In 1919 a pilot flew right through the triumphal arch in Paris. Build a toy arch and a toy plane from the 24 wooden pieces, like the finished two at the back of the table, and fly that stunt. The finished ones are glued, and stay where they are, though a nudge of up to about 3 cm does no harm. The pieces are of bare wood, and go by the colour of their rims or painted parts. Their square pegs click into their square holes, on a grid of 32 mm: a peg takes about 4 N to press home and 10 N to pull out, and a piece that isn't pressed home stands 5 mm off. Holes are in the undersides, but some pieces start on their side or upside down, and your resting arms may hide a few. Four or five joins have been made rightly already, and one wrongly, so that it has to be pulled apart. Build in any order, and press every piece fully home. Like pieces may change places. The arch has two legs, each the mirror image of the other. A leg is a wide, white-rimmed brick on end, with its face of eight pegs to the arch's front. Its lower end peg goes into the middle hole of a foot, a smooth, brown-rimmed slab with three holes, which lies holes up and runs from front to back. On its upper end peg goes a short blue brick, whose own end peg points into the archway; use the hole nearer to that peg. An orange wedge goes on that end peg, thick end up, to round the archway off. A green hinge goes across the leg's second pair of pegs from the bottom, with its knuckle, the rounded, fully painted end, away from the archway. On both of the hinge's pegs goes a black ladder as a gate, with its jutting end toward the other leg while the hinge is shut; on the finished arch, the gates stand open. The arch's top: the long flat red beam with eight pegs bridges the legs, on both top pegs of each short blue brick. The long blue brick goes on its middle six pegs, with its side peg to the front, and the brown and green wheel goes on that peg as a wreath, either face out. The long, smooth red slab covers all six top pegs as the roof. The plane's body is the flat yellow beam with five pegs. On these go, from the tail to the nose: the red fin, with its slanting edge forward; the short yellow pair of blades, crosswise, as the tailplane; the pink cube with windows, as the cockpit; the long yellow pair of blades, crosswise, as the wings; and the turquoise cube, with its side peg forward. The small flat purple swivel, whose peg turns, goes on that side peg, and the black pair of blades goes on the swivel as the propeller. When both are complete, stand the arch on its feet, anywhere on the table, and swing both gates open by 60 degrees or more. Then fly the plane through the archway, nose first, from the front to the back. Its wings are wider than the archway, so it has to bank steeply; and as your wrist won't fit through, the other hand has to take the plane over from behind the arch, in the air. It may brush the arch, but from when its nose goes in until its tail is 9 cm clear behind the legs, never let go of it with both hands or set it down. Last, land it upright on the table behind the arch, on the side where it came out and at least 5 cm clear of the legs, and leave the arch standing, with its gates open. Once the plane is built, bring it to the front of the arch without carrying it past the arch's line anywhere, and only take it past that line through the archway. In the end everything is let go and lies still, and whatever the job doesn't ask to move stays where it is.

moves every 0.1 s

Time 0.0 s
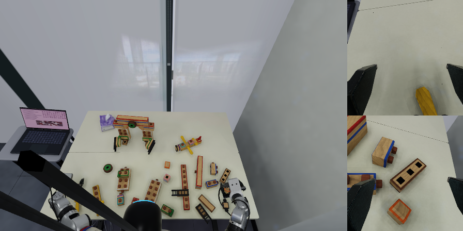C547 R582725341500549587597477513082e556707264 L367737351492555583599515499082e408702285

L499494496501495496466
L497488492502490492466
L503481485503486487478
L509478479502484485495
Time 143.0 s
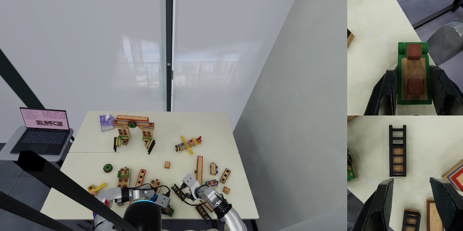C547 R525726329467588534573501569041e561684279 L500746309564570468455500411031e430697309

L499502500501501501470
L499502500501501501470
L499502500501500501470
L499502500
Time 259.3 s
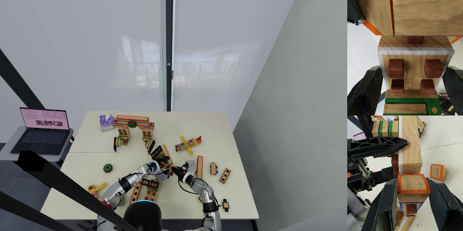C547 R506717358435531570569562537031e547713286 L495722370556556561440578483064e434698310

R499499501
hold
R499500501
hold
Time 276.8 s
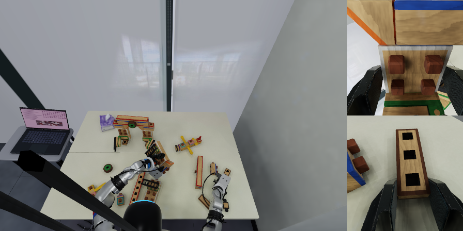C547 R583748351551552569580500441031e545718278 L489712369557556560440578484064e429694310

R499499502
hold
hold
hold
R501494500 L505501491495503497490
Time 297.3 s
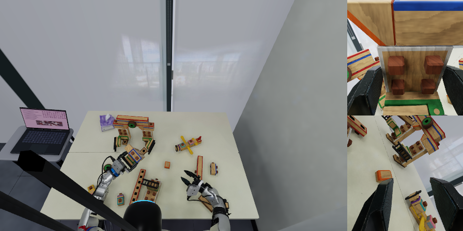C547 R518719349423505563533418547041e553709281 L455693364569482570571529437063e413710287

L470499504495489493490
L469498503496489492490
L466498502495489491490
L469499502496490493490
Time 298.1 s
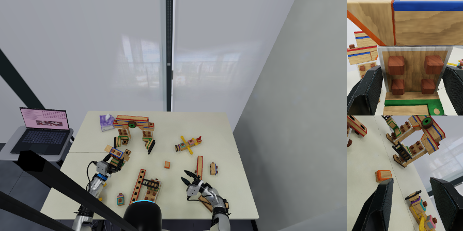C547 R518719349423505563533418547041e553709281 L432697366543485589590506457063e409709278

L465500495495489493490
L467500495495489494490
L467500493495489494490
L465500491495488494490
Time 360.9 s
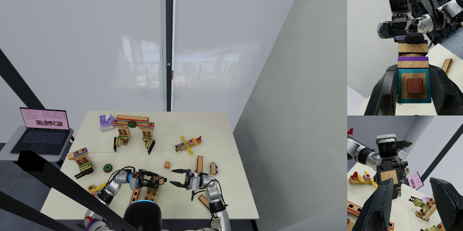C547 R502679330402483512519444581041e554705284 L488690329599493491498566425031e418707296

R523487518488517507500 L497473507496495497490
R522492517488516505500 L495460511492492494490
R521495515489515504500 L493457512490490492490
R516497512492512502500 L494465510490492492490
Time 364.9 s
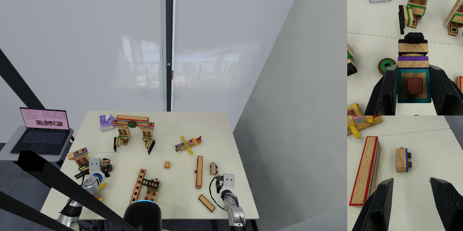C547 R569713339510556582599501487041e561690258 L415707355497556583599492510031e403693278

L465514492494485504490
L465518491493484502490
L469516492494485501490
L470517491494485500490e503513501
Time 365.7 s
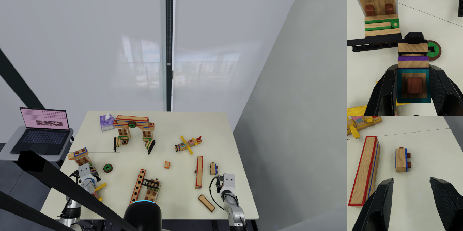C547 R569713339510556582599501487041e561690258 L396721348472568568591496542031e404699277

L476528489494486497490e506518501
L479525491496489500490e507519501
L482521492497492502490
L483515493498494504490
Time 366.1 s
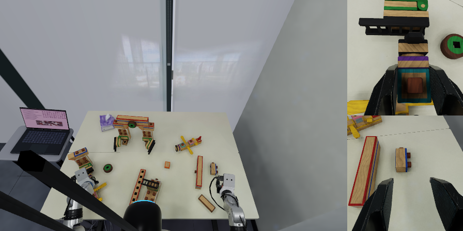C547 R569713338510556582599501487041e561690258 L391730345466572561585496552031e406704277

L488513496498495503490
L490511497498496503490
L492510497498497503490
L494509497499498502490e504508501
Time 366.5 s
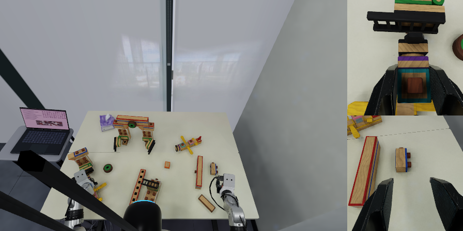C547 R569713338510556582599501487041e561690258 L387733344462572558583498556031e406706276

L494509497499498502490e504508501
L493509496498498502490
L491506497498498503490
L495506497
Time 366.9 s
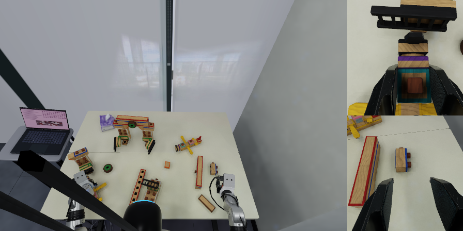C547 R569713339510556582599501487041e561690258 L386736344460572556581500558031e407708276

L497504498
L499502499
L499502499
hold
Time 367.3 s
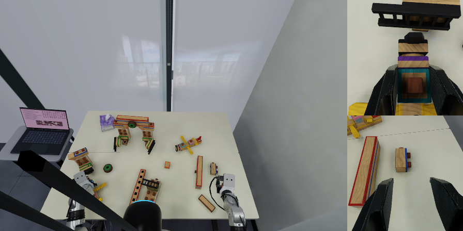C547 R569713339510556582599501487041e561690258 L385737343460573556581500558031e408708276

hold
hold
hold
hold
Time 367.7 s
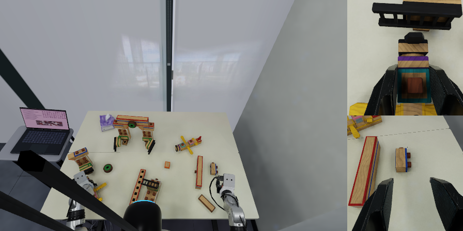C547 R569713339510556582599501487041e561690258 L385737343459572556581501558031e408708276

hold
L501503500500499500490
L502506500
L501505500
L500504500
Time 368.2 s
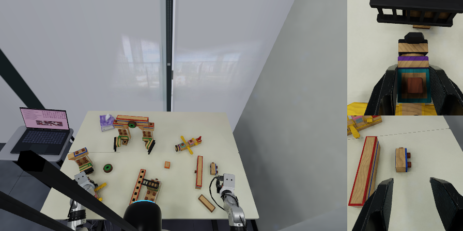C547 R569713339510556582599501487041e561690258 L386738343459573555581501559031e408709276

L500503500
L500504500
L501504500
L501503500
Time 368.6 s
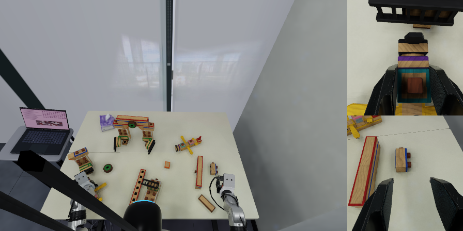C547 R569713339510556582599501487041e561690258 L385739343459572555581501559031e408709276

L500503500
L500502499
L500502499
hold
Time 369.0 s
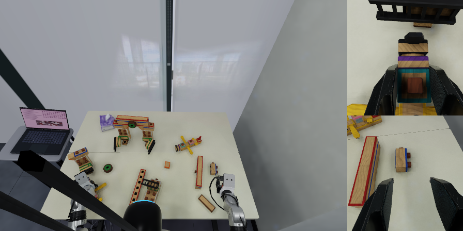C547 R569713339510556582599501487041e561690258 L385740343459572555581501559031e408709276

hold
L501501500
L500501500
L500501500
L500501500
L500502500
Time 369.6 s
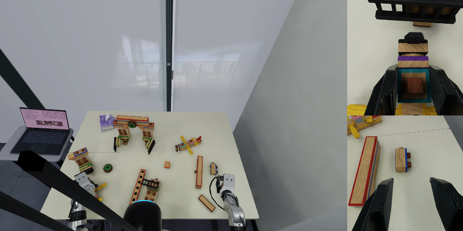C547 R569713339510556582599501487041e561690258 L386740343459572555581501559031e408709276

hold
L500502500
L500502500
L500502500
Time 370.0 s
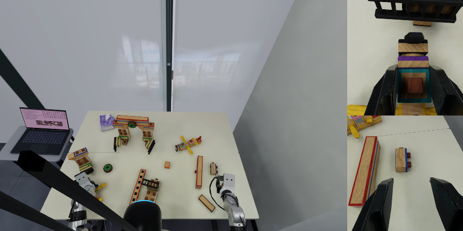C547 R569713339510556582599501487041e561690258 L386741343459572555581501559031e408710276

hold
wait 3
L500504499500500498490
L501508498
L501510497499500498490
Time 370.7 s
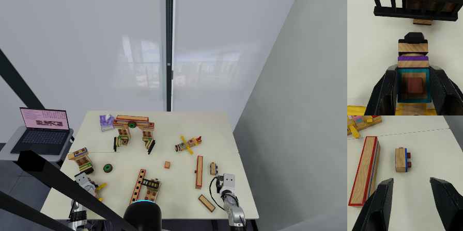C547 R569713339510556582599501487041e561690258 L386742343459572556581500559031e409710275

L502511496497500498490
L502509495497500498490
L502508496497500499490
L503507497
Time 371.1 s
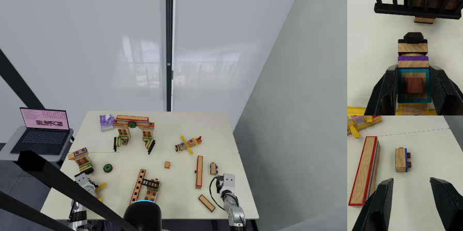C547 R569713339510556582599501487041e561690258 L385742343460573555580499560031e409710275

L503507496
L503507497
L502505499499501499490
L501503500500501499490
L500499500
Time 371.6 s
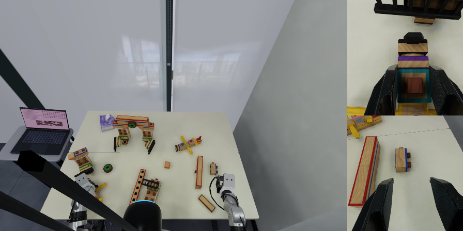C547 R569713339510556582599501487041e561690258 L385742343459573556580499559031e409710275

L500496500500500500490
L500497500
L500497500
L500497501
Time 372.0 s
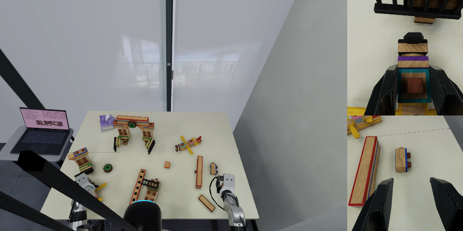C547 R569713339510556582599501487041e561690258 L385742343460573555580500559031e409710275

L500497501
L500497501
L500497501
L500497501
L500497501
L500497501
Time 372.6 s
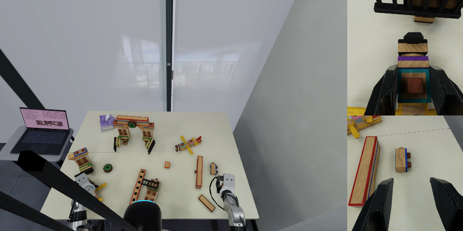C547 R569713339510556582599501487041e561690258 L386742343460573555580499559031e409710275

L499498501
L499498501
L499498501
L499498501
L499498501
L499498501
L499498501
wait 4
R500505508501501502518 L500501500
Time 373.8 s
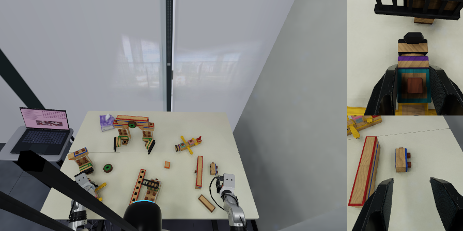C547 R569713339510556582599501487041e561690258 L385742343460573555580499559031e409710275

R500510515502501504518 L500503500
R499520524502501505510 L500503500500500500514
R501528527501501504500 L500503499500500500510
R501524519 L500503498499500500508
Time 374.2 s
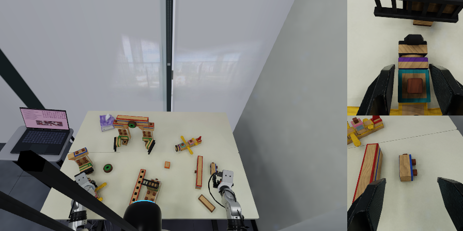C547 R569719347508553584599508486058e561694265 L385742344460572556580499559040e409710275

R501528517499500499500 L502498497
R501531520499499498500 L503493495
R500528521500498497500 L503492495
R502532519499498495500 L504489494
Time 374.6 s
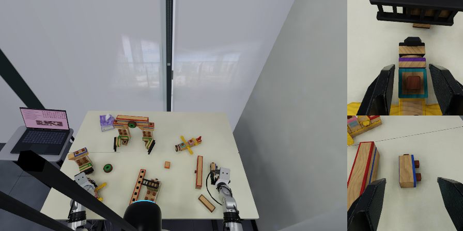C547 R569726353508553585599508486058e560698271 L386739343459572556580499559040e408710275

R502534519500497493500 L505487493
R501529518500497493500 L505488493
R501517509499498495500 L510481494501503499500
R500506504499498497500 L515474495502506500500
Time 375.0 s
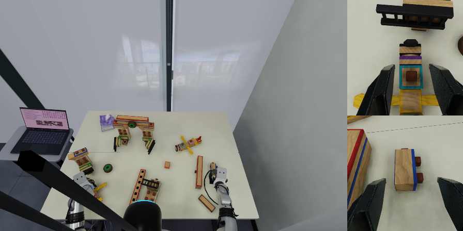C547 R570736358509553585599502488058e557703277 L387734342459572557581499559040e407708275

R498499503 L522469500505512500500
R497497503 L526471505507516501500e501501502
R496497503 L528476507508518501500e502504502
R497496503 L529478507508519502500
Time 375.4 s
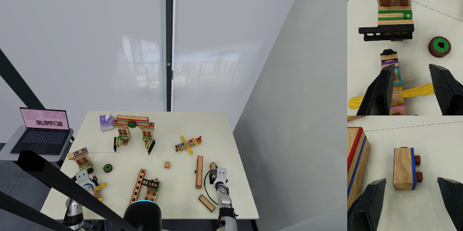C547 R570737358509553584599501488058e557703277 L396721344470564570590496543040e407708275

R497497503 L528481505507519503500
R497497502 L528483504507519503500
R498498501 L519491501504513502500
L515494499503511503500
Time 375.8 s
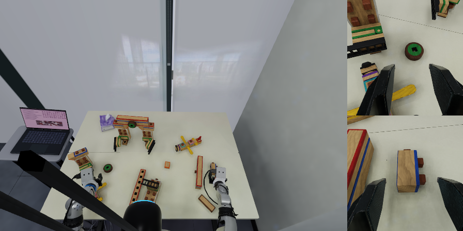C547 R569736359508552585599501490058e557703277 L404715346482557580597495525040e407707274

L515496499502510503500
L515496499503510503500
L510499499501507502500e497496493
L508502498501506502500e497497492
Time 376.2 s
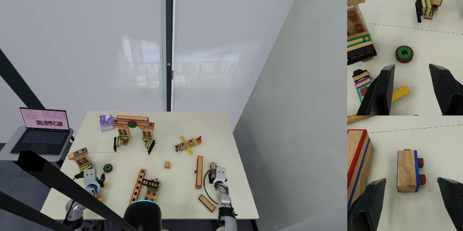C547 R569736359508552585599501490058e557703277 L409712346490553584599498513040e406707273

L509505498500506501500
L510506498501506501500
L508506498500505501500
L507507498500505501500
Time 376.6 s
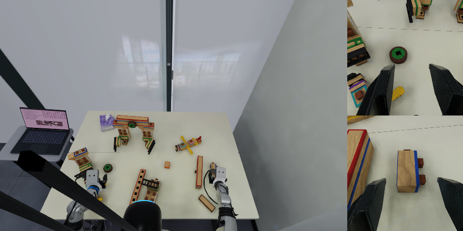C547 R569736359508552585599501490058e557703277 L412712345495551586600500506040e406707272

L507507498500505501500
L505507498500503500500
L502505498
L500505498e499498495
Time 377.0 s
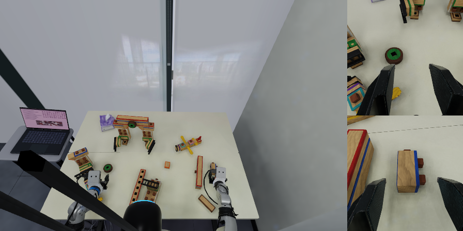C547 R569736359508552585599501490058e557703277 L415713345498550587600501501040e406708271

L499505498e498498495
L499505499
L501505499
L500504499
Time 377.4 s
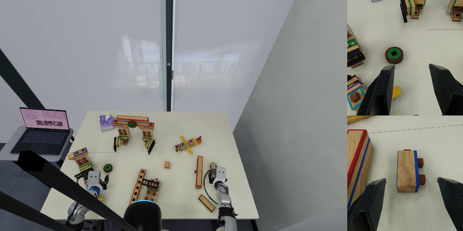C547 R569736359508552585599501490058e557703277 L415713345498550586600501501040e406707270

L499503499
L499503499
L500502499
hold
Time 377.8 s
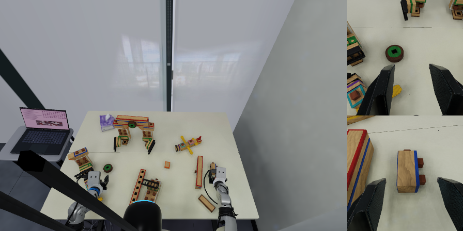C547 R569736359508552585599501490058e557703277 L414714345498551586600501502040e406707270

hold
hold
R502509505500501500500
R503515509
R505519510
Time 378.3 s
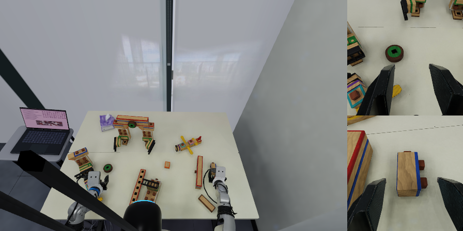C547 R569738361508552585599502489058e556704280 L414714345498551586600501502040e406707270

R504519507
R502517505
R501514505
R500512504
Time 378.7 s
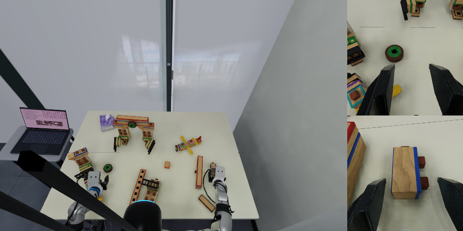C547 R570743363509552585599501489058e554706283 L414714345498551586600501502040e406707270

R500509503
R499509503
R499509504
R498510505
